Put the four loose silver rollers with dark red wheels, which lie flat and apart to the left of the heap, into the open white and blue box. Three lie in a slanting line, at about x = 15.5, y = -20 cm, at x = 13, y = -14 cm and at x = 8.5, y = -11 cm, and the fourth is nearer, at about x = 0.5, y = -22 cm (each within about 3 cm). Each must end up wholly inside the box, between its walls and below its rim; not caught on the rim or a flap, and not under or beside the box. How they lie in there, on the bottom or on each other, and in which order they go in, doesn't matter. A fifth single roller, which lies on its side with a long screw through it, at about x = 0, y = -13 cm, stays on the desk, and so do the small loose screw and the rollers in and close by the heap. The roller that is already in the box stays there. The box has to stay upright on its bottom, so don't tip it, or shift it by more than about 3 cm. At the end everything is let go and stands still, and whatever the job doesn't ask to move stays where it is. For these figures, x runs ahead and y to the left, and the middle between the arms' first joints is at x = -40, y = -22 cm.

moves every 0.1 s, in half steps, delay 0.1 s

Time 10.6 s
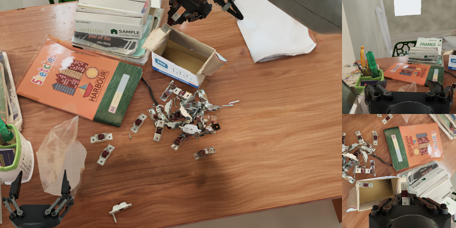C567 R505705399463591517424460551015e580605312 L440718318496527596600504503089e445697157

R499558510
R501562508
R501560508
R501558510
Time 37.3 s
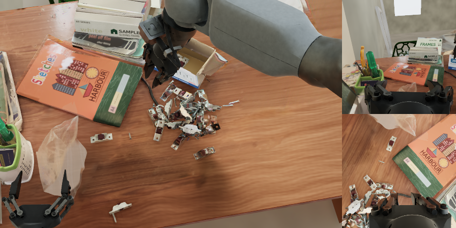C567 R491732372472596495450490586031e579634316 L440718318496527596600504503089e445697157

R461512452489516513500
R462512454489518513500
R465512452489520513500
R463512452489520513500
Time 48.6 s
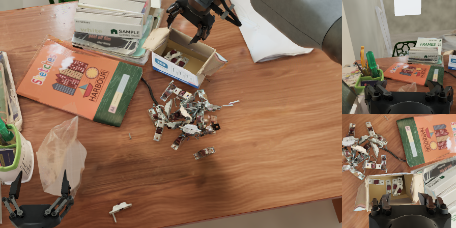C567 R510719400471595511420470552062e580624316 L440718318496527596600504503089e445697157

R500496502
hold
hold
hold
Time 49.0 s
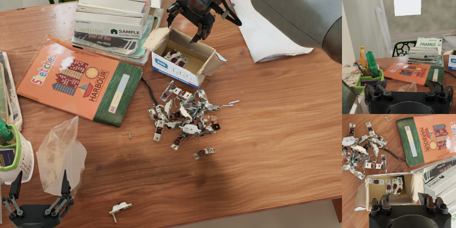C567 R510719400471595511420470552062e580623316 L440718318496527596600504503089e445697157

hold
hold
hold
hold
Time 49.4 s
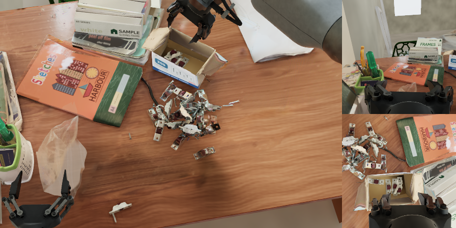C567 R510719400471595511420470552062e580623316 L440718318496527596600504503089e445697157

hold
hold
hold
hold
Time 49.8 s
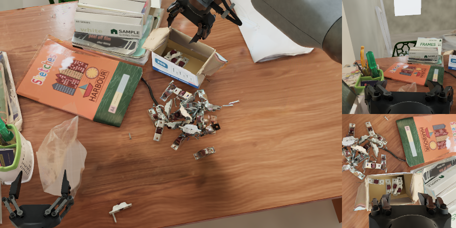C567 R510719400471595511420470552062e580623316 L440718318496527596600504503089e445697157

done
